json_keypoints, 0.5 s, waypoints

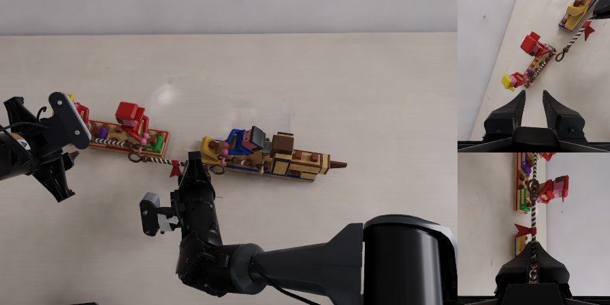R 276 70 111, 89 15 -44, 45 -5 89, 7. L 288 276 187, 57 -6 -82, -76 -42 -49, 33. Camera -4 8 698, 47 -1 -88, -2 -100 0
{"right": {"points": [170.0, 52.3, 163.3, 270.4, 70.9, 98.8, 282.5, 69.5, 123.0]}, "left": {"points": [220.0, 283.5, 285.2, 268.2, 264.6, 173.7, 308.5, 286.9, 199.9]}}

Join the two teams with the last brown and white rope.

{"right": {"points": [188.0, 47.4, 156.8, 290.4, 64.2, 95.6, 299.3, 63.2, 113.5]}, "left": {"points": [220.1, 283.6, 285.0, 267.9, 264.4, 173.3, 308.9, 287.2, 199.9]}}
